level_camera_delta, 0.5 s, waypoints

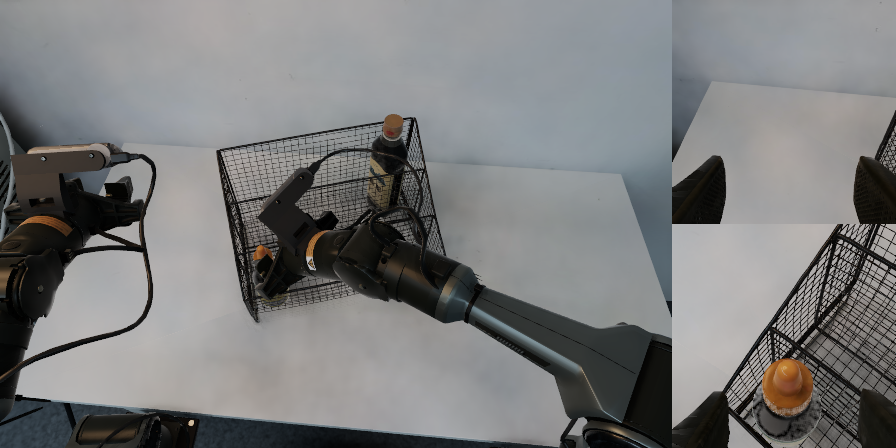R -91 550 298, -57 71 41, 59 1 81, 56. L -306 446 336, -9 50 86, 100 6 7, 55. Camera 789, 0 85 53, 100 0 0

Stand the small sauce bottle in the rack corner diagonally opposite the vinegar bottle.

R508477494501500500501 L499500500500500500501
